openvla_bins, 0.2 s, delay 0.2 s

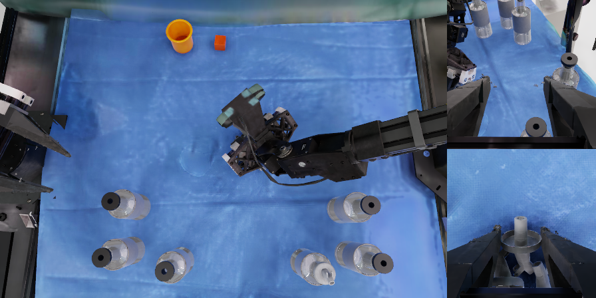R 49 -34 684, -29 -27 92, 75 -66 5, 30. L -216 26 395, 89 39 22, -37 92 -15, 42. Camera 680, -4 -24 -97

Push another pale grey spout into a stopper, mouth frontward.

123 123 115 128 128 128 0 128 128 128 128 128 128 158
